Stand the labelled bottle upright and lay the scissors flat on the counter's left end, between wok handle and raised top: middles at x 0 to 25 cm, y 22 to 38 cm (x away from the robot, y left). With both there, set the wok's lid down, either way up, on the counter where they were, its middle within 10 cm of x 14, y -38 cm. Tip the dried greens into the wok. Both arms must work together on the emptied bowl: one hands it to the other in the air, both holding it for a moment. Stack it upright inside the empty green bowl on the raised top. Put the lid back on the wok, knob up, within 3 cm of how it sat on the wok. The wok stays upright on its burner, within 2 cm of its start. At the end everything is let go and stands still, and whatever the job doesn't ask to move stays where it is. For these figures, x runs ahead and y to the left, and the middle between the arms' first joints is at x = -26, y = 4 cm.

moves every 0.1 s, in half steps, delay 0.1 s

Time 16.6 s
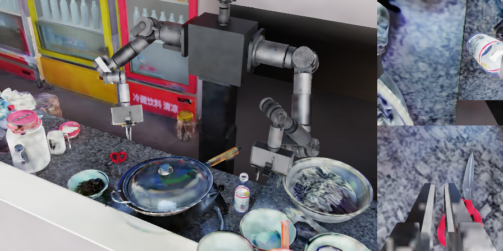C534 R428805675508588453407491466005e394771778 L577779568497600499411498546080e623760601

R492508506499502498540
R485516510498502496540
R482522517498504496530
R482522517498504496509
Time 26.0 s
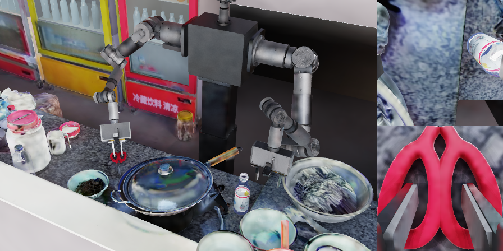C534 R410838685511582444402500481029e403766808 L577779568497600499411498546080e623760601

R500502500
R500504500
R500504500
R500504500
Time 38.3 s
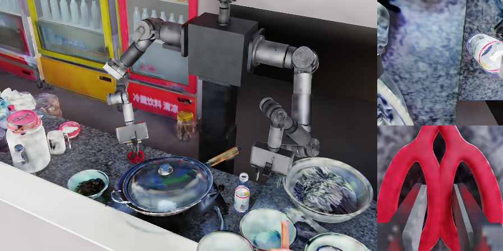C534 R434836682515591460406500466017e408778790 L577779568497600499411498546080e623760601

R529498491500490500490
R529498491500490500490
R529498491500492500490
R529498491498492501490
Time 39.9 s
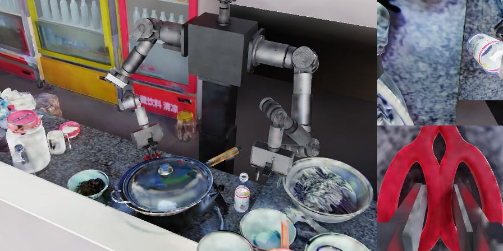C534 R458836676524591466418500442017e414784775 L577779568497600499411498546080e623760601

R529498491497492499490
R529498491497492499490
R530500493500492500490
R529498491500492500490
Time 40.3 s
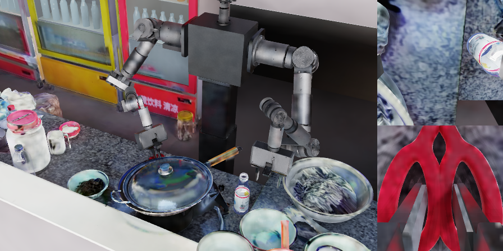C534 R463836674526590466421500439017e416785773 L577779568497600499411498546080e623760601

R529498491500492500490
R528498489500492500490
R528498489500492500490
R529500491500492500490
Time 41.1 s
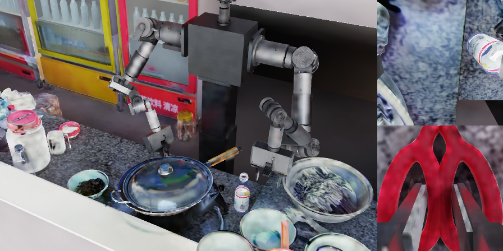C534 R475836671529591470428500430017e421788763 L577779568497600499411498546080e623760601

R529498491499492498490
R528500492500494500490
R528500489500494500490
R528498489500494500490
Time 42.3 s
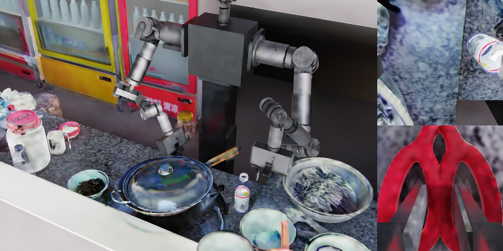C534 R492836665533590474438500422017e429790752 L577779568497600499411498546080e623760601

R528498489
R530498488500494500490
R530498488500494500490
R530498488500494500490
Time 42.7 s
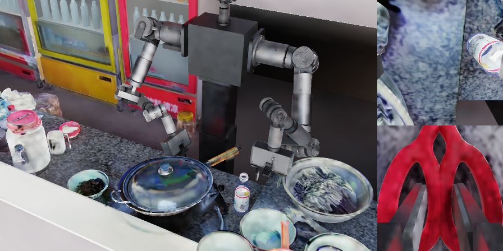C534 R497836663534591475440500420017e432790748 L577779568497600499411498546080e623760601

R528498489
R528500489500496500490
R528500489
R528498489499496498490
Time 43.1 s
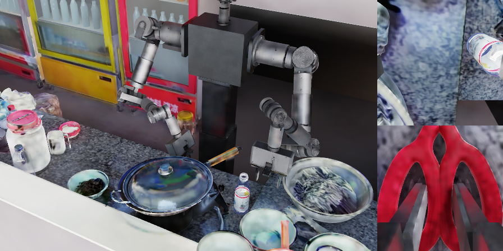C534 R503836661535591476443500418017e436790743 L577779568497600499411498546080e623760601

R528498489
R527500488500496500490
R530498488
R530498488500496500490
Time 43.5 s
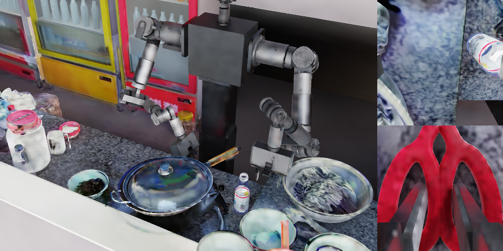C534 R509836659536591477445501416016e439789740 L577779568497600499411498546080e623760601

R528498489500494500490
R527498488
R526498486
R527500488
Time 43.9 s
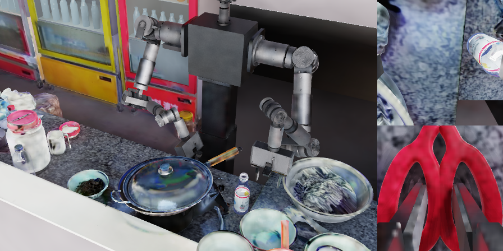C534 R514836656536591478447501415016e443789736 L577779568497600499411498546080e623760601

R527498488
R529498487500498500490
R529498487
R529498487
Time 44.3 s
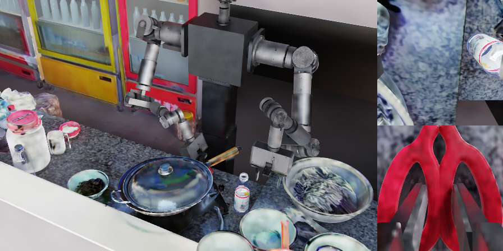C534 R519836654536591478448501415016e447788733 L577779568497600499411498546080e623760601

R520498491
R519500490
R522500486
R526498486
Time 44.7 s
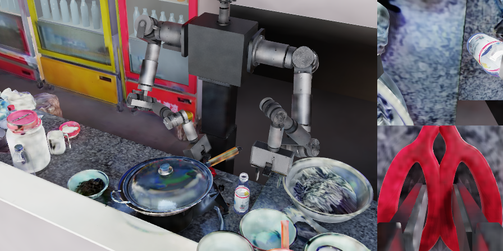C534 R523836652536591478448501415016e450787730 L577779568497600499411498546080e623760601

R526498486
R526498486500502500490
R519498490
R520498487499502498490
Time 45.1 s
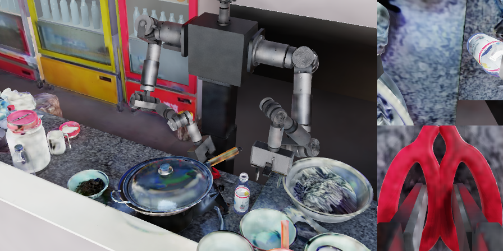C534 R528836649536591478447501415016e454786727 L577779568497600499411498546080e623760601

R521500484499504498490e508492482
R525500482500504500490e511490478
R524500481499504503490
R526498481500504500490
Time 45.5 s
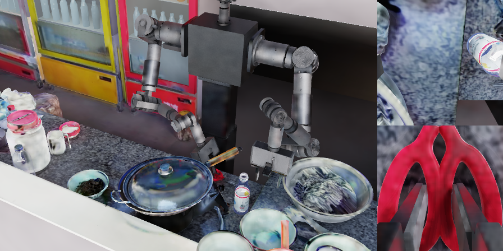C534 R533836645535591477444500417016e457785724 L577779568497600499411498546080e623760601

R519498490
R517498489500504500490
R519500485500508500490
R525498482500506500490
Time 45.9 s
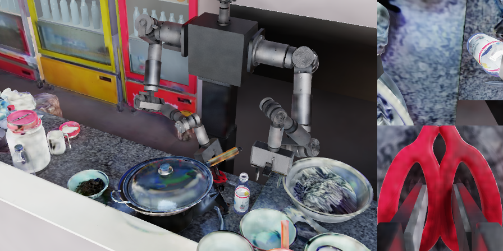C534 R536836642534591476441501419016e461783722 L577779568497600499411498546080e623760601

R524500481500506500490
R525498480499506498490
R517498489
R515500490500504500490
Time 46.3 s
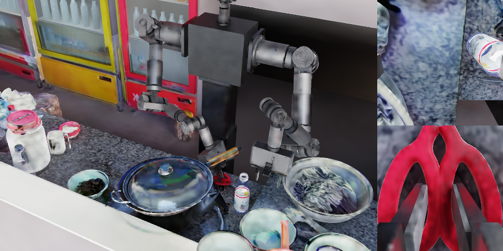C534 R541836639534590474438501422016e465781719 L577779568497600499411498546080e623760601

R518500483500508500490e513488482
R525498480500508500490e516486478
R518500483
R517504489498502501490
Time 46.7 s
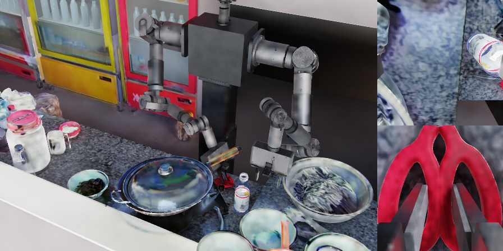C534 R544837636532591473434501425016e468780717 L577779568497600499411498546080e623760601

R511510492500504500490
R507512496
R504512498
R500508500500500500514
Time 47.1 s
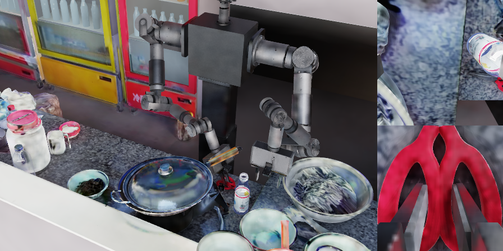C534 R546839634532590472432501426016e470779716 L577779568497600499411498546080e623760601

R501502502500500500512
R501500502500500500505
hold
hold
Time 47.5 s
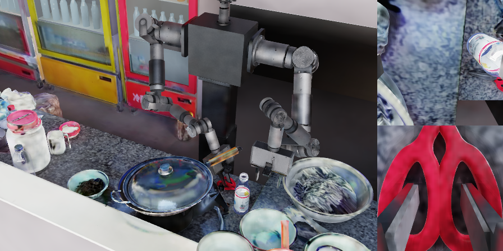C534 R546839634532590472432501426028e470779716 L577779568497600499411498546080e623760601

hold
R492470506
R482442514498502501500
R473414512493508499500
R465398512492514498500
R460394501490516498538
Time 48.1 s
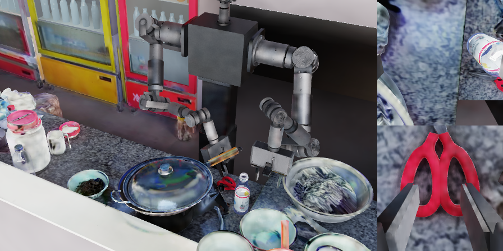C534 R542825637531590468430499429027e467779716 L577779568497600499411498546080e623760601

R457394491490516498538e466490475
R452396482489516497519e462482463
R446396472488516499500
R444400464490516498500
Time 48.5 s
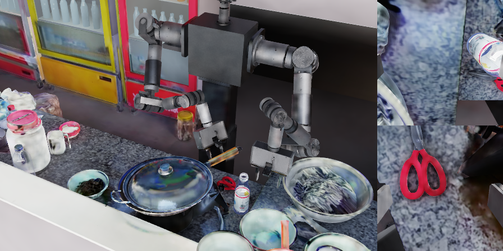C534 R531802635527587459421496439065e461777711 L577779568497600499411498546080e623760601

R446400458490516498500
R443404453490516498500e466460445
R444406451487516498500e460454442
R439408442488516499500
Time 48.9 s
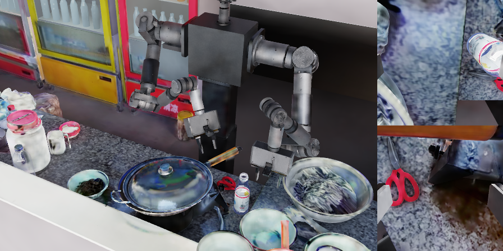C534 R522784628523584451415494448065e457771703 L577779568497600499411498546080e623760601

R438414440490516498500
R445420443490516498500
R448428446491514500500
R471458468496508500500
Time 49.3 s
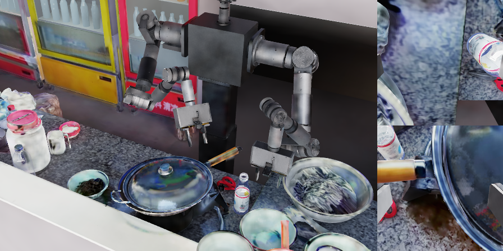C534 R508766615517580443409491460065e452763694 L577779568497600499411498546080e623760601

R490486490
hold
hold
hold
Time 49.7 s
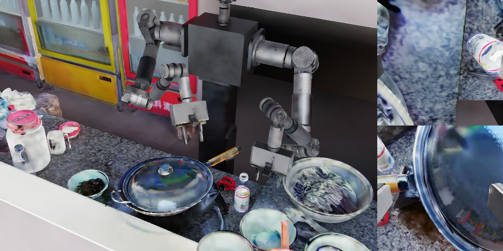C534 R506763613516579441408490462065e451760692 L577779568497600499411498546080e623760601

R470494461498520492500e502498499
R396484381491562475500e502494495
R332486343488590468500e502488492
R350500385491572475500e502490492
R435504455497528490500e501496497
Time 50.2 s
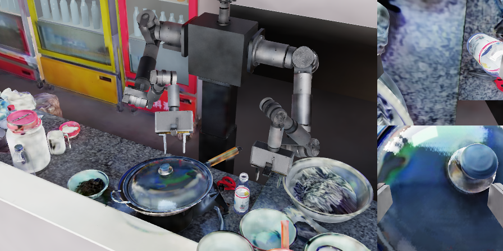C534 R479762588497573432401508512065e451759691 L577779568497600499411498546080e623760601

R487502493
hold
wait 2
R500508491
R499516485
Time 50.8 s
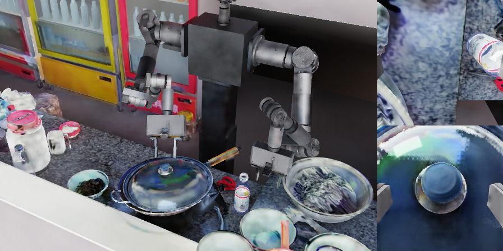C534 R477762587497573432401509514065e451758691 L577779568497600499411498546080e623760601

R498514492
R499512494
R499514489
R499514489e487496498
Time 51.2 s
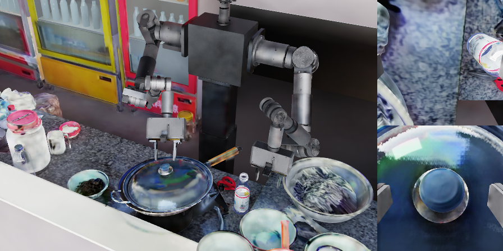C534 R477765584497573432401508514065e451758691 L577779568497600499411498546080e623760601

R500514491e485496497
R498516492
R498512492
R499510494
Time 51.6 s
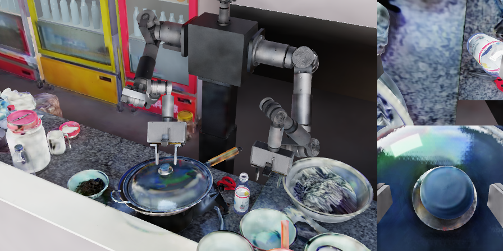C534 R478768582497573432401508513065e450758691 L577779568497600499411498546080e623760601

R500508496
R500508496
R500508496
R500508496
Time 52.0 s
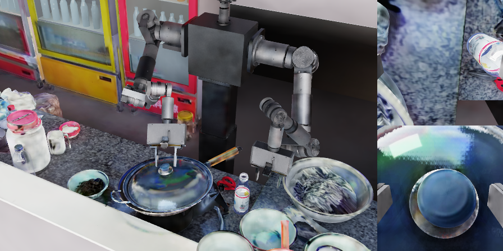C534 R478769581497573432401509513065e450758691 L577779568497600499411498546080e623760601

R500508496
R501504497500500500460
R500502500500500500460e491496496
R500500500500500500473e489496497
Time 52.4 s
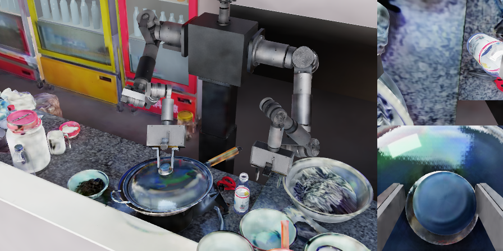C534 R477770580497573432401508513043e450758691 L577779568497600499411498546080e623760601

R497500499500502500481
R500500500500500500481
R500500500500500500481
R500494500
R500490500
R500484500
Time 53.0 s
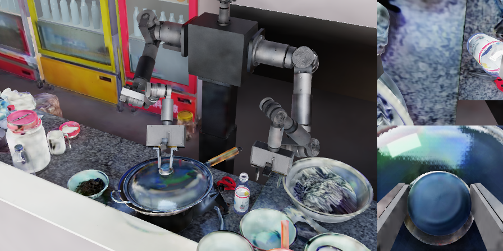C534 R477770581497573432401508514039e448758691 L577779568497600499411498546080e623760601

R500480500
R502486499
R501494497
hold
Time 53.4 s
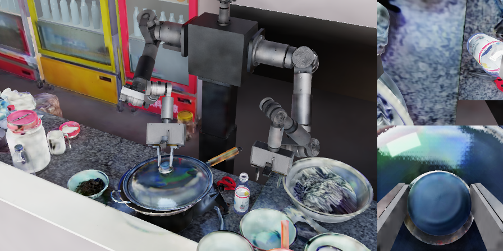C534 R477768581496574433401508514039e448756690 L577779568497600499411498546080e623760601

hold
R496474505499498498490
R492448511499494498490
R472434533496484500490
R453432557494474501490
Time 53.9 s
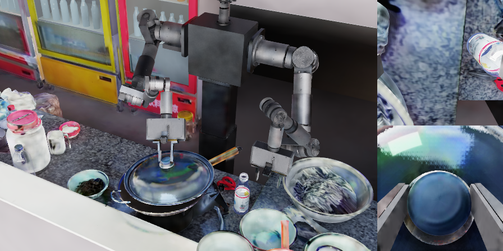C534 R478761584501574432401509509039e446755689 L577779568497600499411498546080e623760601

R439436564494472501490
R437438565493474499490
R438438567493474499490e448506521
R437438568493474499490e455502517
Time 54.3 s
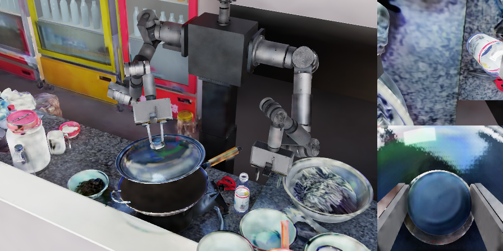C534 R466746599517571431402508484039e431756693 L577779568497600499411498546080e623760601

R441438568495474498490
R438438567493472499490
R440436566493472499490
R438438567495474498490e456476503
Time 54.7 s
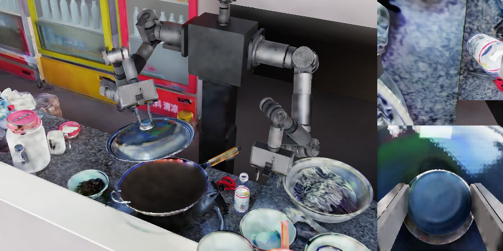C534 R455734614533567434408508462039e421754696 L577779568497600499411498546080e623760601

R440436566493474499490e462472500
R443436567493474499490
R445440563494474501490
R449444557496476500490
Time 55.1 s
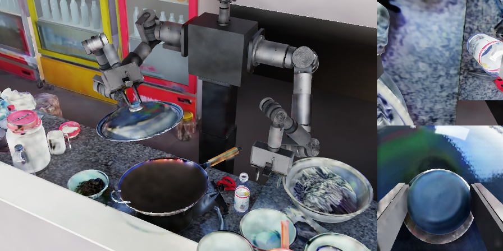C534 R446723627545565439417506445039e413749696 L577779568497600499411498546080e623760601

R469468530497488499490
R488488507
hold
hold
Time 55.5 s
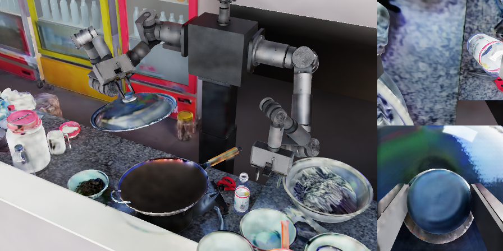C534 R440718632550564442421505438039e407746698 L577779568497600499411498546080e623760601

R494510501e496510509
R478540505498498501490e484530534
R457580516500496504490e471558568
R437624531503494505490e458578604
R424654549506492506490e453588641
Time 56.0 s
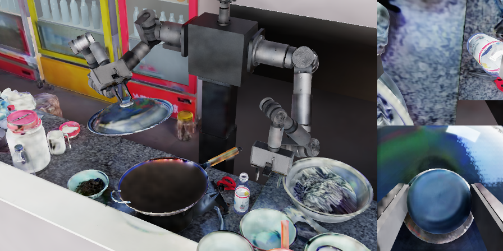C534 R435727634550564442424501435039e404752707 L577779568497600499411498546080e623760601

R420680575508492507490e452586673
R419692600509492509490e458574702
R425694626510490510490e465552718
R433686647513488511490e470524724
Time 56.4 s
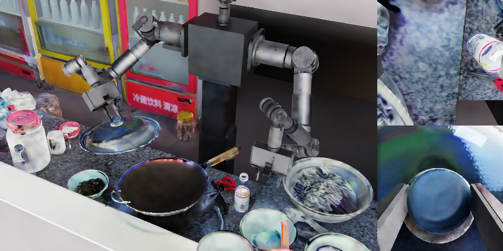C534 R418766652551568448430497428039e394767746 L577779568497600499411498546080e623760601

R444670659515488510490e477494716
R452644661515490510490e483470697
R462618654514490509490e488452669
R471590633513490507490e490446634
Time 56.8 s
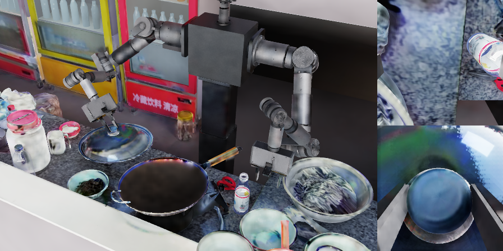C534 R410794679550575457437498423039e391767781 L577779568497600499411498546080e623760601

R479564604512492505490e492450595
R487536566508496502490e495466555
R494514528e499486523
R499502507
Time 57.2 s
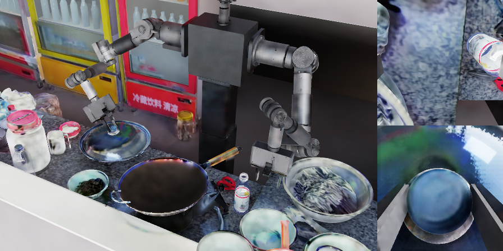C534 R406805697550579464441501420039e389759800 L577779568497600499411498546080e623760601

hold
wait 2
R500512500
R500522500
R500526500
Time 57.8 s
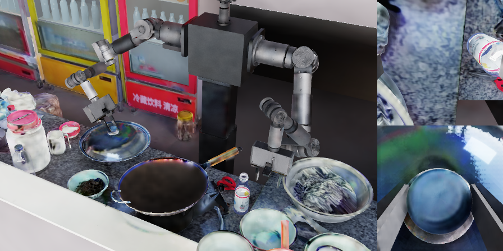C534 R405806697550579463441500420039e390758800 L577779568497600499411498546080e623760601

R501528502
R503528501
R503528501
R503526501
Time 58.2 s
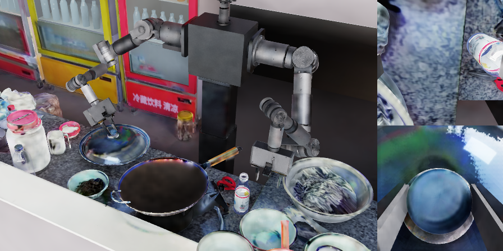C534 R405811697549579463440500420039e391760800 L577779568497600499411498546080e623760601

R502526499
R500528500
R500528500
R503526501
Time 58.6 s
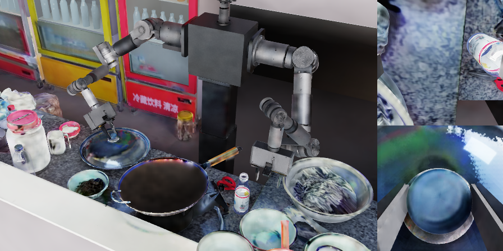C534 R405817697549579463440500420039e392762800 L577779568497600499411498546080e623760601

R503526501
R501524502
R503522501
R502512499500500500523
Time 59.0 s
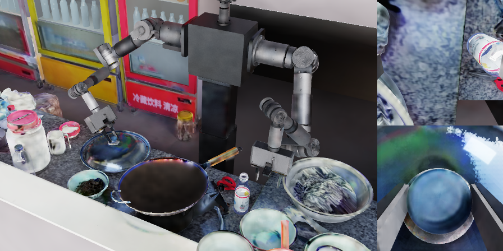C534 R405822697549579463440500420039e394763800 L577779568497600499411498546080e623760601

R502504499500500500523
R500500500500500500512
hold
hold
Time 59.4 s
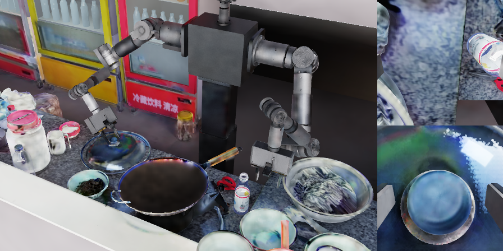C534 R405822697549579463440500420062e394763800 L577779568497600499411498546080e623760601

hold
R496482505
R489464508
R487450489499498512478
R488442468500496521478
R493444454499496523491
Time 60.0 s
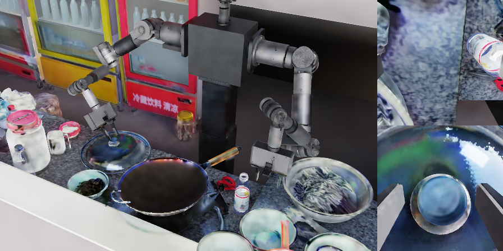C534 R405816696547581464441498419045e392761799 L577779568497600499411498546080e623760601

R495454448499496523500
R498474467499496514500
R500488484
hold
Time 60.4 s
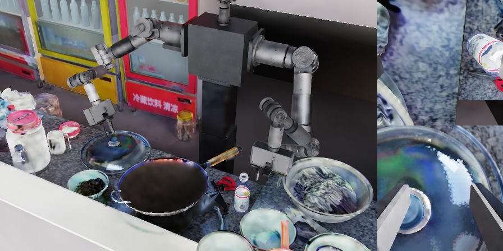C534 R403807688536586464444489418040e388761791 L577779568497600499411498546080e623760601

hold
hold
R493512483497498506500e502504495
R471538436485490524500e503518467
R450560381474476545500e504530432
